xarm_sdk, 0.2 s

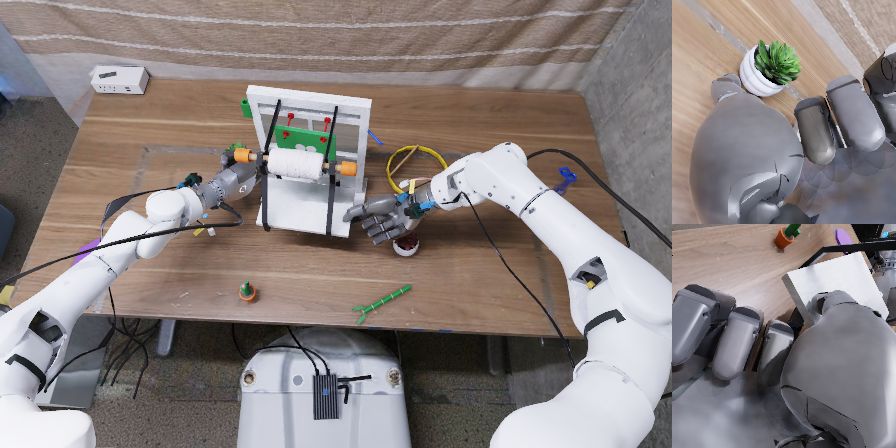R 489 -54 141, -26 97 -5, 3 6 100, 6, tips -31 -157 227, -28 -169 228, -14 -149 135, 6 -152 126, 27 -155 120. L 686 219 55, 89 29 -37, 31 -95 0, 77, tips -52 125 235, -55 212 234, -9 138 133, 10 140 129, 36 142 125. Camera 72 -47 947, 45 1 -89, 2 -100 0
right.set_servo_cartesian([488.7, -54.5, 140.7, 93.1, -2.5, -165.3])
right.set_gripper_position(58)
right.move_thumb(-31.2, -157.1, 227.0)
right.move_index(-27.7, -169.1, 227.6)
right.move_middle(-14.3, -149.1, 134.6)
right.move_ring(5.8, -152.0, 126.0)
right.move_little(27.0, -155.2, 120.0)
left.set_servo_cartesian([686.1, 218.5, 55.2, 179.8, -68.5, 18.1])
left.set_gripper_position(699)
left.move_thumb(-51.8, 125.1, 234.9)
left.move_index(-54.5, 212.4, 233.9)
left.move_middle(-9.2, 137.9, 132.7)
left.move_ring(10.0, 139.6, 128.9)
left.move_little(35.9, 142.2, 125.4)

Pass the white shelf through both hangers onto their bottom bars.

right.set_servo_cartesian([488.8, -48.9, 136.3, 93.0, -2.5, -165.3])
right.set_gripper_position(0)
right.move_thumb(-31.3, -156.9, 227.2)
right.move_middle(-14.4, -149.1, 134.5)
right.move_little(26.9, -155.3, 119.9)
left.set_servo_cartesian([686.3, 218.5, 55.2, 179.9, -68.5, 18.1])
left.set_gripper_position(718)
left.move_thumb(-51.7, 125.3, 234.9)
left.move_index(-54.2, 211.8, 233.9)
